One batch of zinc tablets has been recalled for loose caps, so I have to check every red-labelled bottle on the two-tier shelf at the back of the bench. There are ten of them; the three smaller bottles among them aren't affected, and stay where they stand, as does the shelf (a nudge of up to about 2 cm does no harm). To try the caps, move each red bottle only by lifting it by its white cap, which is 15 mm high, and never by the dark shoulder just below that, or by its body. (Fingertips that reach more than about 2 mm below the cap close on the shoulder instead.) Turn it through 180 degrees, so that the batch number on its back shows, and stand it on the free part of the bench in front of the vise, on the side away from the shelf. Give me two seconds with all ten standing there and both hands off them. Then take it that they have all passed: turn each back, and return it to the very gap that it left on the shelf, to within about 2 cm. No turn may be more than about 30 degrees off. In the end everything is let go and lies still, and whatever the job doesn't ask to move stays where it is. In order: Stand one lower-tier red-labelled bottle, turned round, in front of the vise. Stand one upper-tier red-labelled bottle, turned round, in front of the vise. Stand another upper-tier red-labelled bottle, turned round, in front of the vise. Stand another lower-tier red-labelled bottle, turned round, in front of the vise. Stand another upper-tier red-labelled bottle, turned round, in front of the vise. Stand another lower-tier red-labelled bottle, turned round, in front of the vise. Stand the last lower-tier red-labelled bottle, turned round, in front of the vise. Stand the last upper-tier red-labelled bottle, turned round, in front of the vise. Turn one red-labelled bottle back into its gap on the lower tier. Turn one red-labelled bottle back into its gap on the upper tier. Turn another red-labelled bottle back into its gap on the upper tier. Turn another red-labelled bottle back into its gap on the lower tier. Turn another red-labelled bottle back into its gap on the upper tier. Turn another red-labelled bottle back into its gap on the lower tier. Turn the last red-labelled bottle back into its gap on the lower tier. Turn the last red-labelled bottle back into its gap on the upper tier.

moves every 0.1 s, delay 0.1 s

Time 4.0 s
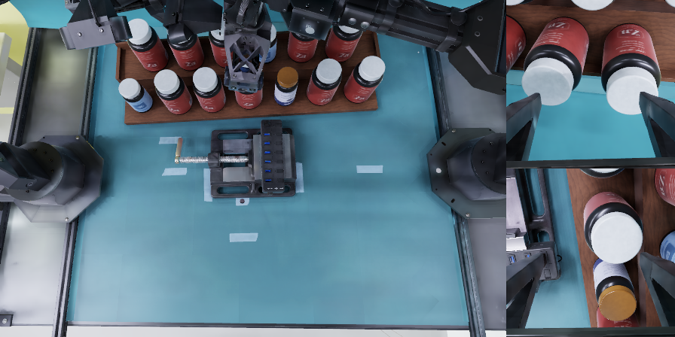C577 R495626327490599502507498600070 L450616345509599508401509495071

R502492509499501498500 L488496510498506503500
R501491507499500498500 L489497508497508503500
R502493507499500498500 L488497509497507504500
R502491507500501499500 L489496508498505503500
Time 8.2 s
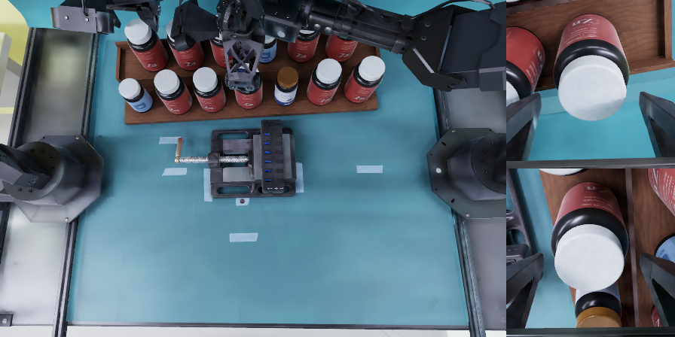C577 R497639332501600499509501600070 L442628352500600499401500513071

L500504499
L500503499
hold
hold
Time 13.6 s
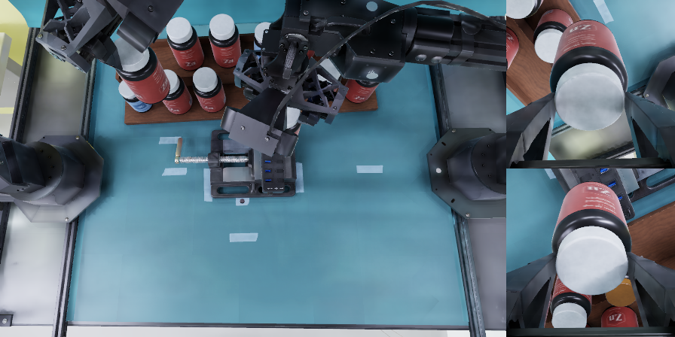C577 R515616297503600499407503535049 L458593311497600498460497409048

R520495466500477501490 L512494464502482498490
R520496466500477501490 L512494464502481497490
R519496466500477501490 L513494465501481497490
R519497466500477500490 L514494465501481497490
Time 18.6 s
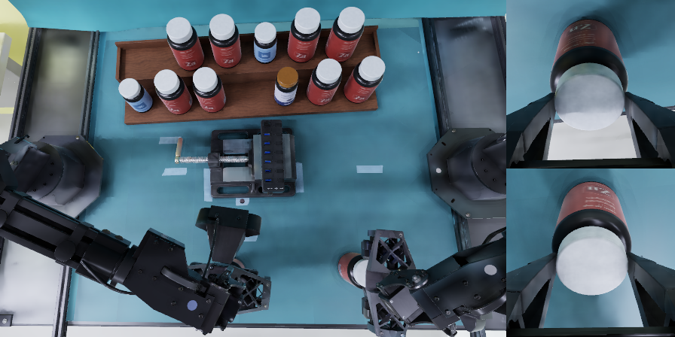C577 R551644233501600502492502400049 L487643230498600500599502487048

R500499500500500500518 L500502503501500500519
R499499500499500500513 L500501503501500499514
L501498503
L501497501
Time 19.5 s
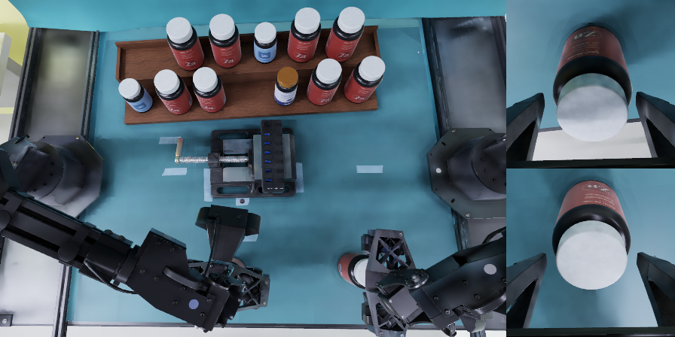C577 R551641233503600502491502400066 L486644232496600502599504487066

R498456507500510501500 L499466512499510498500
R497457515500511501500 L497471520499512498500
R496460521500512501500 L494477524498512498500
R496473518500509501500 L495486519499508498500
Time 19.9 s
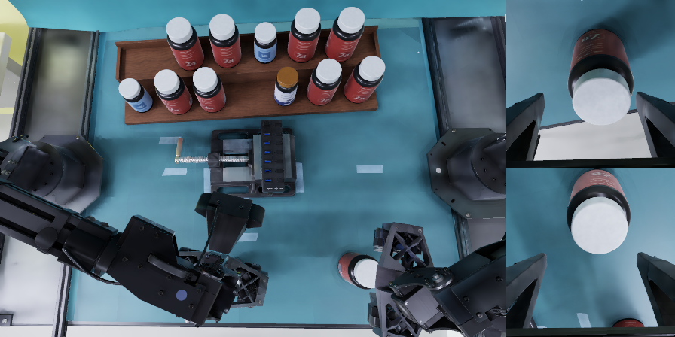C577 R550628237503600502479502402066 L485635238497600502596503474066

R495478523500509501500 L493490520499508499500
R495479529499510501500 L491493522500510499500
R495483525499508501500 L493493518499507499500
R494488527499509501500 L493495521499508499500
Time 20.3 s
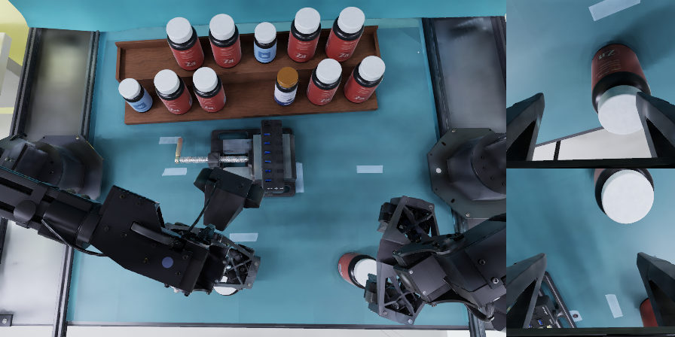C577 R548622246503600501468502405066 L483633245497600501594503465066

R494493531500510501500 L491497525500510499500
R494495537500511501500 L489497530500511499500
R494499541500512500500 L489498532500512500500
R496501541501512499500 L490498532500512499500
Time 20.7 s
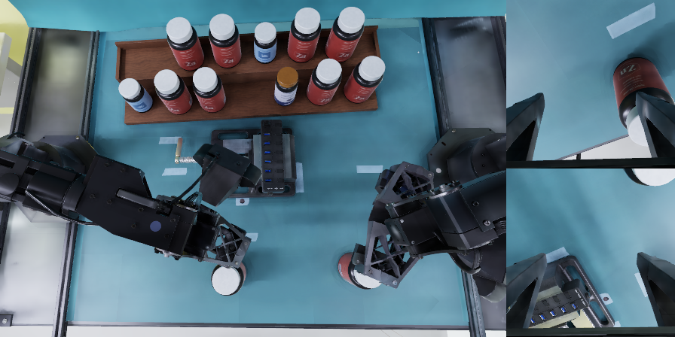C577 R545619257501600500457501410066 L479632255497600501588503453066

R497502540501512499500 L490499531500512499500
R497502540500512499500 L490498530499512499500
R496502540500512499500 L489499531499512500500
R496502539500512499500 L489499532500512500500
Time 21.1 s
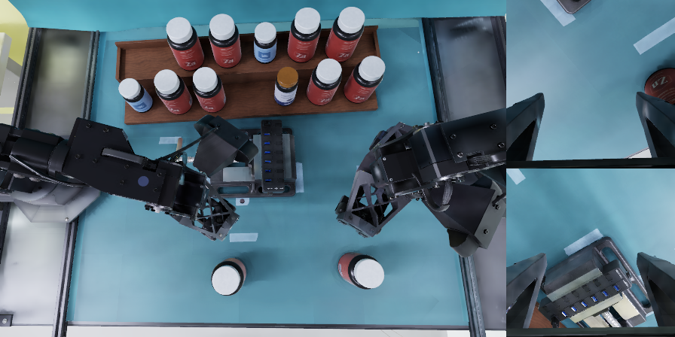C577 R542619271501600500443501418066 L475632266498600501580502440066

R496502538500512499500 L489499531500512500500
R496502539500512499500 L489500531500512499500
R494502539500512499500 L489500531500512499500
R493502540500512499500 L490500532500512499500
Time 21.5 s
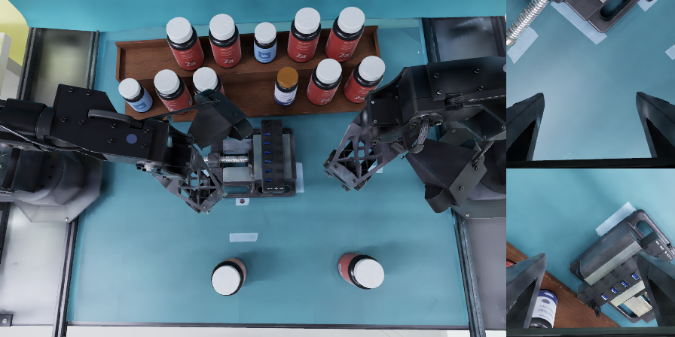C577 R541619285501600500432501427066 L471631277498600501570502429066

R492502540500512499500 L490501531500512500500
R495502526500508499500 L494501520500507500500
R495501526500507499500 L493500519500507500500
R493501530500508500500 L492501522500510500500
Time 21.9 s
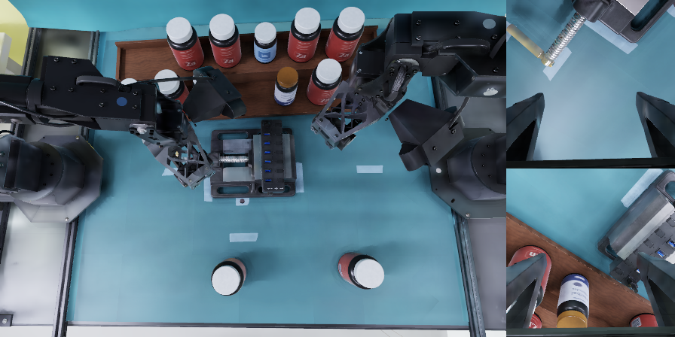C577 R538619296502600500424501435066 L468631286498600501561502421066

R494501527500507500500 L494501519499507500500
R494501530500508499500 L494501521499507500500
R493501533500509499500 L493501523500510500500
R494502526500507499500 L494501518500507499500
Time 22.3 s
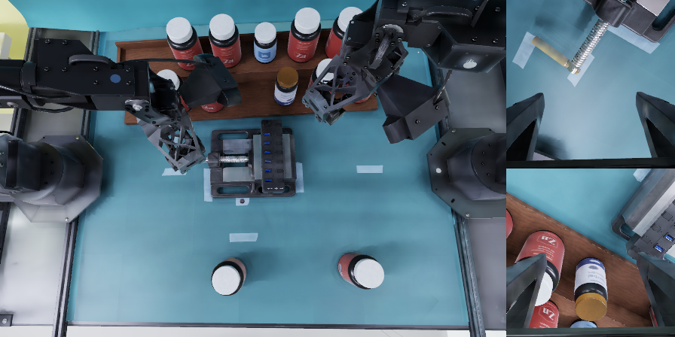C577 R536619307502600500417501444066 L465631294498600500552501415066

R495502530500508500500 L494500520500507499500
R493501533500509500500 L493501523499510500500
R495501527500507500500 L495501519499508500500
R495501531500508499500 L493501520500507500500
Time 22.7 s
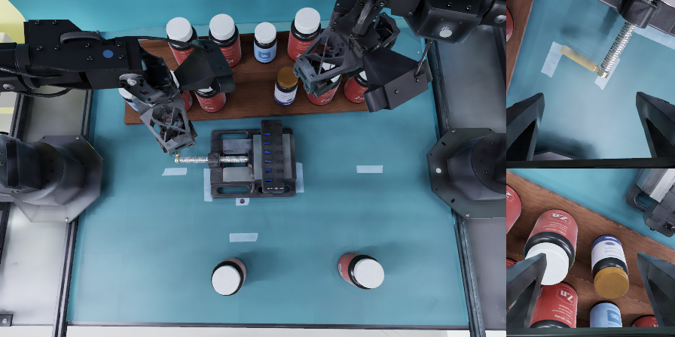C577 R534620318501600500412501453066 L463631302498600500545501410066

R493500533500509499500 L492501521500509500500
R494501526500507499500 L494501518499507500500
R495500530500508500500 L494502520499508500500
R493500534500510500500 L493502523499510500500
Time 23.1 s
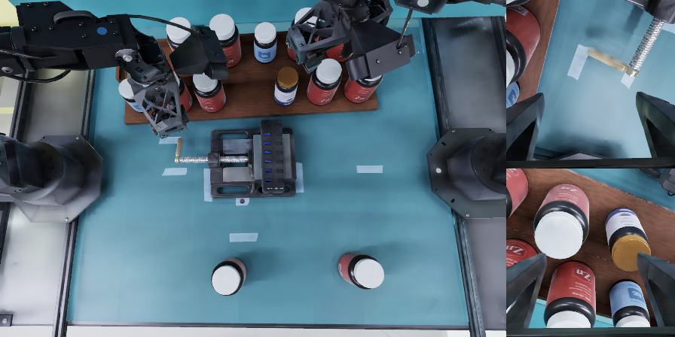C577 R532620328502600499408501460066 L460631309498600500535501406066

R495500527500508500500 L495502518499507500500
R496501529500509500500 L494503520500507499500
R494501531500509500500 L494503522500509499500
R494500526500508500500 L496504519499507500500
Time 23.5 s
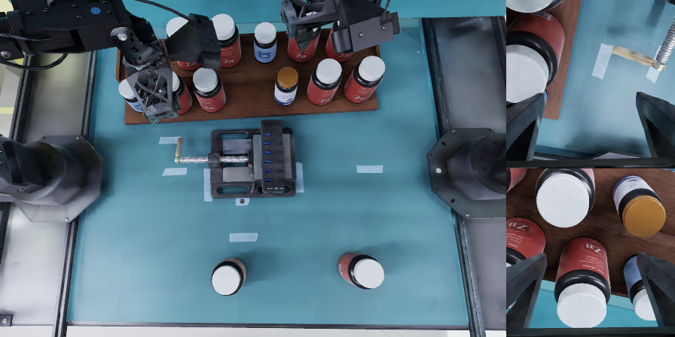C577 R530621339502600499405501469066 L457631317499600500525500403066

R496500525500508500500 L495505518499506501500
R496501522500508500500 L497505516499507500500
R496501521500507500500 L498505517499507500500
R497501519500506500500 L499505515499505500500
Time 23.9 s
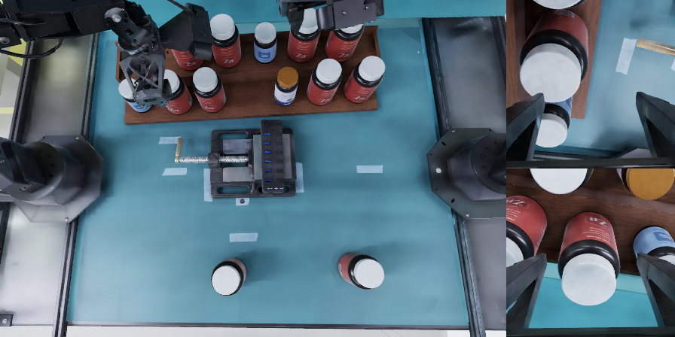C577 R528621347502600499403502478066 L455632323499600500518500402066

R498500511500504500500 L502505509499503500500
R499499509500504500500 L503504508499503500500
R498500507500503500500 L504504508499504500500
R498501508500503500500 L503505509500503500500
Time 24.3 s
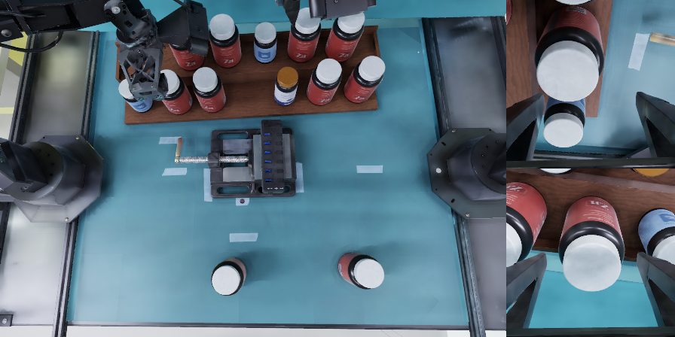C577 R528622351502600498402502481066 L453633325498600500514500401066

R499501508501503501500 L503505509500503499500
R500501509501503501500 L503505509499503499500
R499500509501503501500 L502506509
R499500507500503500500 L502505507499502500500
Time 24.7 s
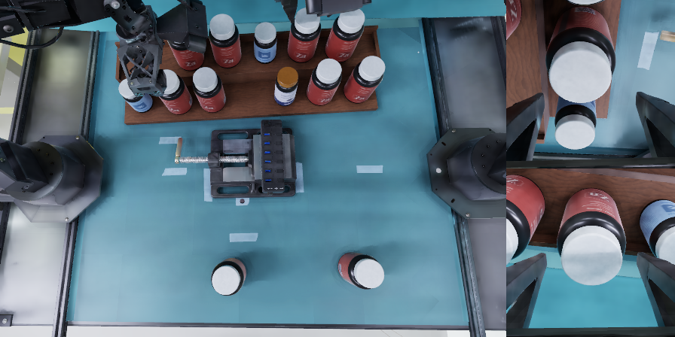C577 R527623354502600499401502483066 L453633328499600500512500401066

R499499504 L504504504
R500498502 L505503502
R500497500 L505503502
R500497500 L505503502
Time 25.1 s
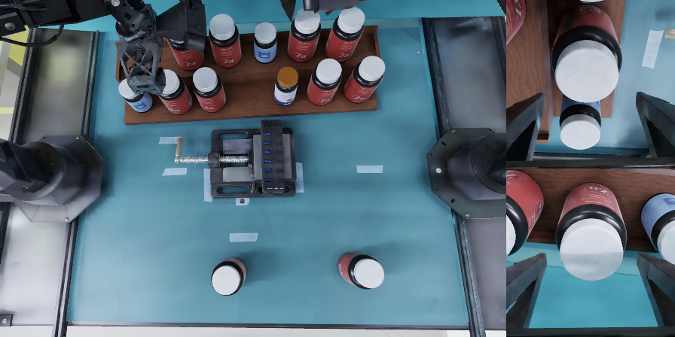C577 R527624355502600498401502484066 L452634329499600500511500401066

R500497500 L505503502
R500498500 L504502501
L502501501
hold
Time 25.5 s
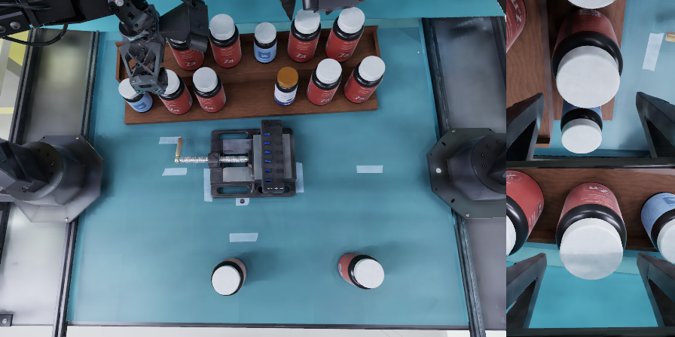C577 R527623355502600498401502485066 L453634329499600499510499401066

hold
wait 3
R500503502 L501505500
R500506502 L501508500
R500509502 L500510499
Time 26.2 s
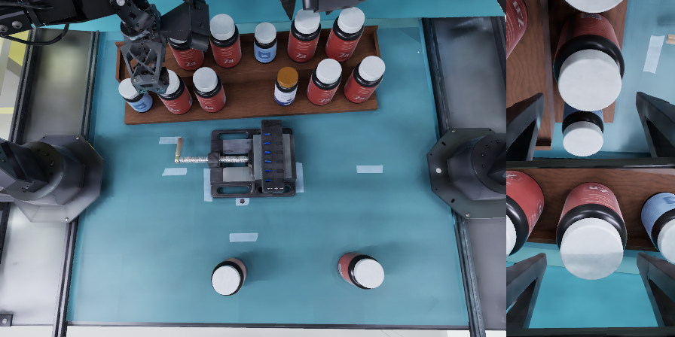C577 R527623355501600499401501485066 L454635330500600500510500401066

R501512500 L499511498
R502513500 L498512498
R502514500 L498513497
R502514500 L497513497
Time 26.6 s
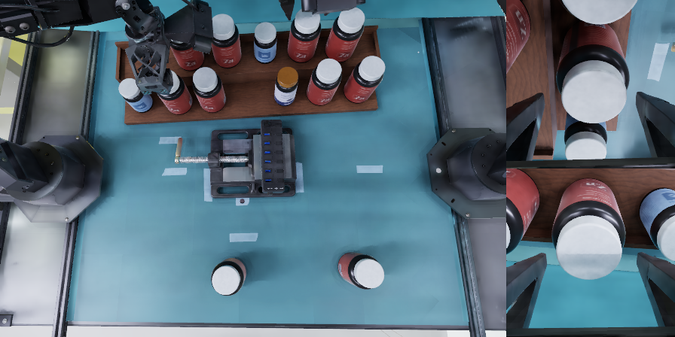C577 R526625356501600500401500486066 L455638330500600500510500401066

R502512499 L497510496
R503510499 L496507496
R502508498 L496505497
R502508498 L497504497
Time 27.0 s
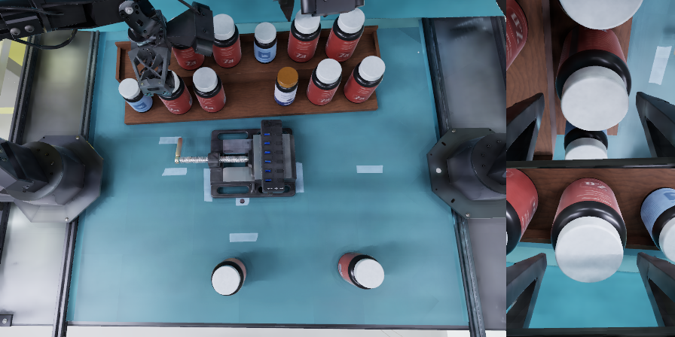C577 R526626356500600500401500486066 L455639330500600500510500401066

R502507498 L497504497
R502507498 L497504497
R502507499 L497503497
R501504499 L498502498
hold
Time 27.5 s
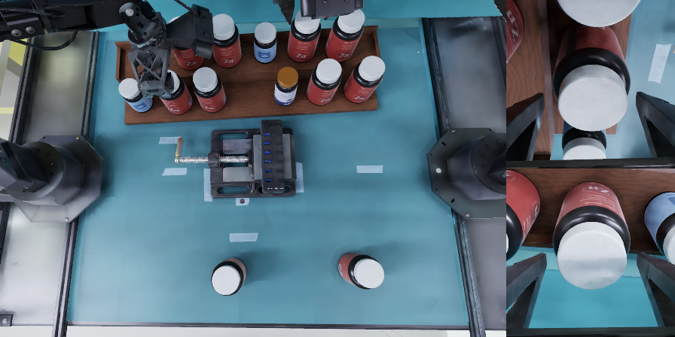C577 R527628356502600499401502486066 L454640330499600499510499401066

hold
hold
hold
R500500500500500500469 L500500500500500500469
R500500500500500500469 L500500500500500500469
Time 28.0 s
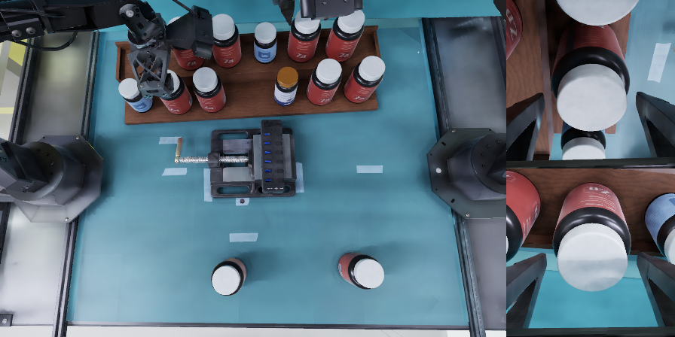C577 R527628356502600499401502486053 L454640329499600499510499401054

R500500500500500500482 L500500500500500500482
R500500500500500500489 L500499500500500500489
R500500500500500500489 L500499500500500500489
R500500500500500500489 L500500500500500500489
R500493500 L501494500
R500487500 L500487500
R499473500501509500490 L501475500501509500490
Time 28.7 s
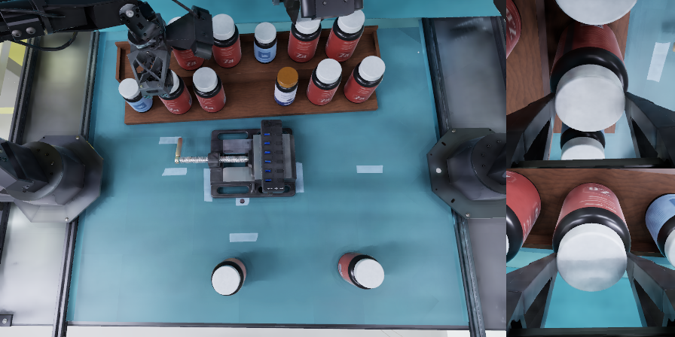C577 R527628355503600498401503486047 L453640329497600498510498401047

R498460501501517501490 L503464502501517499490
R498454496502522502490 L504456503502522497490
R498454491502523502490 L504453502502523497490
R498457480502523502490 L504453499502523496490
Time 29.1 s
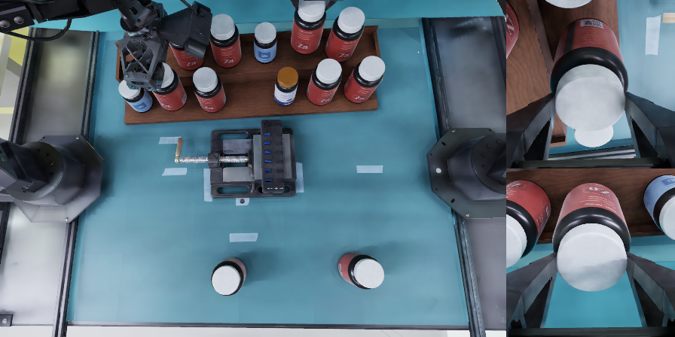C577 R528617355504600497401504511047 L454630329496600497486497401047

R498458470502522502490 L504453497502523496490
R497466460503521503490 L505459487502523497490
R497473455503521504490 L506464478502523497490
R498482468502513503490 L505475483502515497490
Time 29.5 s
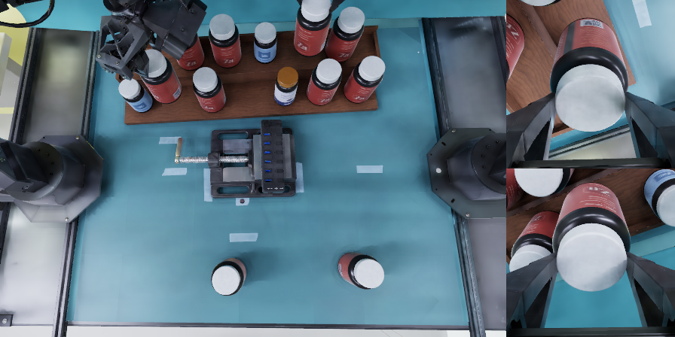C577 R528609344504600497409505540047 L454619325496600498458496409047

R500487468502513502490 L506480479501515497490
R502489464502518502490 L505482475501519497490
R501488471502513503490 L505485480501515497490
R499488467502512503490 L505489476501516497490
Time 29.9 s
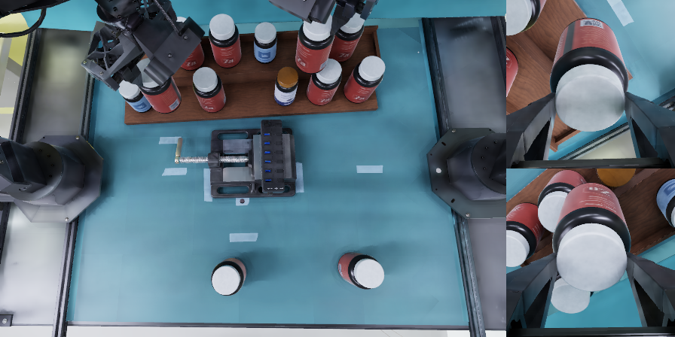C577 R528608334504600497418505556047 L456615317496600498441496420047

R500490463501518503490 L504492472501518497490
R500490471501513502490 L503493477501514498490
R500490467501512503490 L504494475501516498490
R501491463501517503490 L503494473500519498490
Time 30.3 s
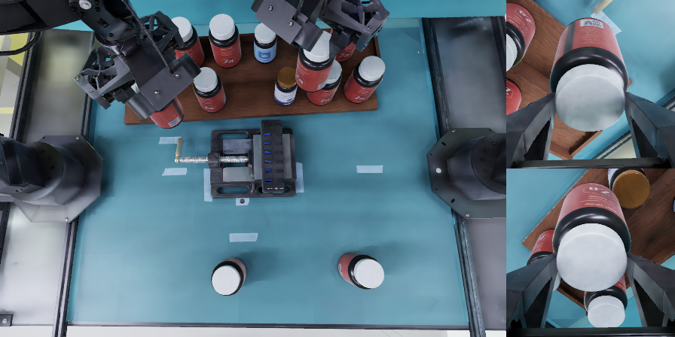C577 R528608325504600497430505571047 L457614310497600499427497432047

R500490470501513503490 L502495478500514498490
R499491467501513503490 L502495475500515498490
R501492463501518502490 L502495472500518498490
R500491471501512503490 L502495478500515498490
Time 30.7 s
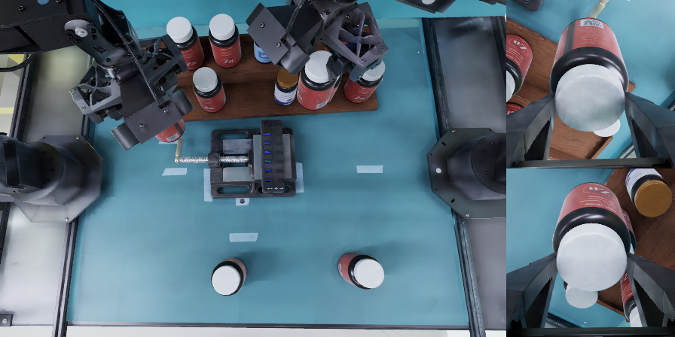C577 R528608314504600498448504585047 L458614301497600499414497448047

R500492468501512503490 L503496475500516499490
R501492465501518503490 L503496472500518499490
R501492472501513502490 L502496477500514499490
R500492467501512502490 L502496475500516498490
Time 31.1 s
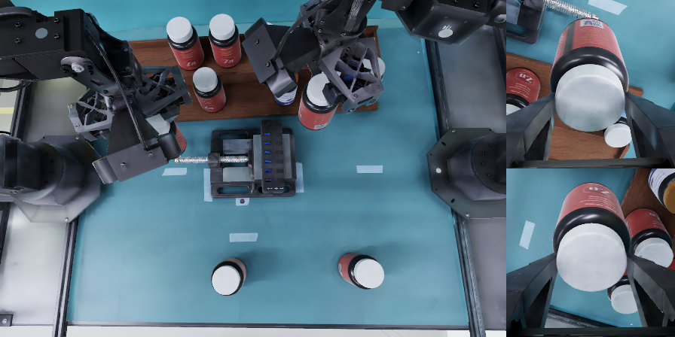C577 R528608304503600498464503593047 L460614292497600500406497466047

R501492464501517502490 L502496473500519498490
R501492471501512503490 L501495479500515498490
R501492468501512503490 L502495475500516499490
R501493465501518503490 L503495472500518499490
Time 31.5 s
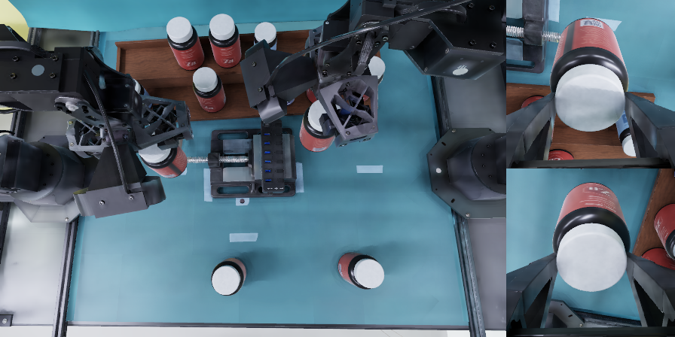C577 R529608294503600498482502598047 L460614285497600500401497484047

R501493473501513502490 L503496478500514499490
R501493468501512503490 L504495475499516499490
R501493465501518503490 L506495473499519499490
R501493473500513503490 L506496478499514499490
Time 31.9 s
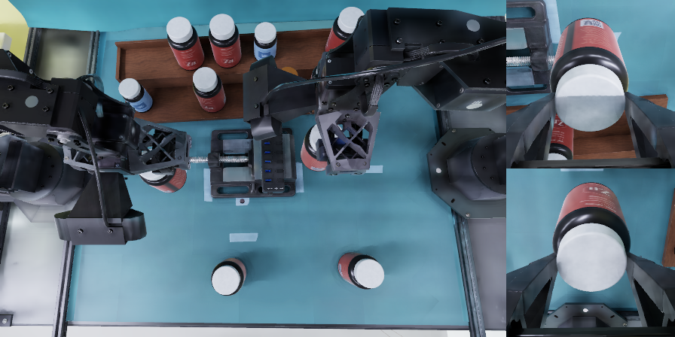C577 R529608284503600499505501600047 L461614276497600500400497506047

R501494469500512503490 L506497474499515499490
R501495466500518503490 L507497471499518499490
R501495473501513502490 L506496476500515499490
R501497468500512502490 L506497474500516498490
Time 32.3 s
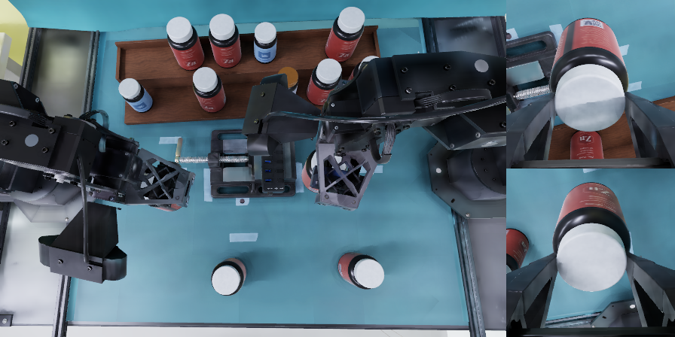C577 R529608273503600499523500597047 L462614267497600500403497525047

R501501465500517502490 L507499472499519498490
R499500473500513502490 L506498478499514499490
R500504469501512502490 L506500475499515499490
R499508466501518501490 L507502472499518499490
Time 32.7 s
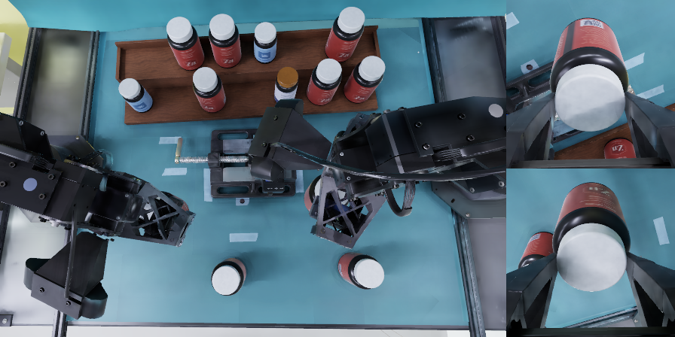C577 R530608264501600499541500591047 L463615260497600501410497543047

R499507473501513501490 L506500477499515499490
R500510470500512501490 L505502474499516499490
R499513468500517501490 L507505472499519499490
R499510475501512501490 L505503478499514499490
